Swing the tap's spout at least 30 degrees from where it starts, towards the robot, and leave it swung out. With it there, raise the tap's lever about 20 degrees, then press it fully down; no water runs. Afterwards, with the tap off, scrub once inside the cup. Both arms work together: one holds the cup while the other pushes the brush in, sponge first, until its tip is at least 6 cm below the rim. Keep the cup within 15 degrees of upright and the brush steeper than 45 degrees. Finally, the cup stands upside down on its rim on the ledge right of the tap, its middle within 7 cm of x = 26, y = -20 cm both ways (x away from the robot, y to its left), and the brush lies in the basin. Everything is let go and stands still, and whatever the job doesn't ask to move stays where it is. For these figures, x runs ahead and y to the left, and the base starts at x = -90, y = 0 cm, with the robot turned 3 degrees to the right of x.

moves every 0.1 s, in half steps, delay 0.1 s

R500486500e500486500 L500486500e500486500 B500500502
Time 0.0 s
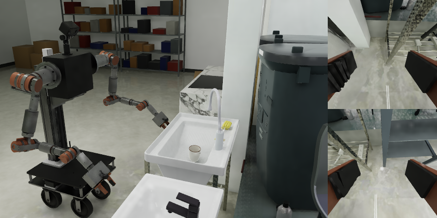C520 R427745598568568473461502408072e304698644 L514747809567569472464497407072e395698863 E500536

R501474502e502472499 L502470499e503472501
R501466502e502464499 L502464499e503464501
R501466502e502464499 L502464499e503464501
R503466501e502466499 L502464499e503464501
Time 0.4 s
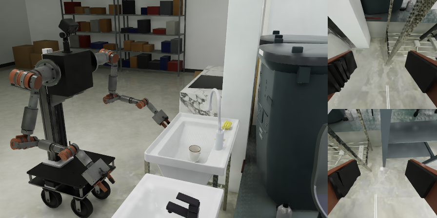C520 R426740597568568473461502408072e304694644 L514742809567569472464497407072e394693863 E500536

R503466501e502466499 L501464497e503466501
R501466502e500464500 L501462497e503464501
R500466500e499464498 L502462499e502464499
R500466500e499464498 L502464499e502464499
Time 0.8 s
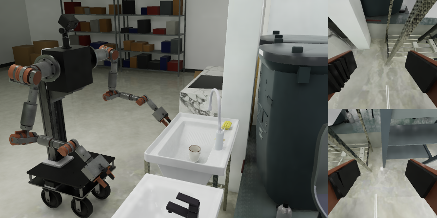C520 R426733597568568473461502408072e304687644 L514735809567569472464497407072e394686863 E500536

R501464502e500464500 L502464499e503464501
R500464500e500464500 L502464499e503464501
R500466500e500466500 L502464499e503466501
R501466502e500466500 L501462497e503466501
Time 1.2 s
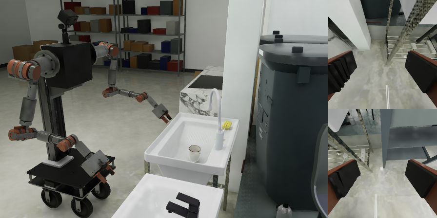C520 R427726597568568473461502408072e304680644 L514728809567569472464497407072e394679863 E500536

R501466502e502464499 L501462497e502464499
R500468500e500466500 L502466499e502466499
R500482500e502482499 L502482499e503482501
R503494501e502494499 L502494499e503494501
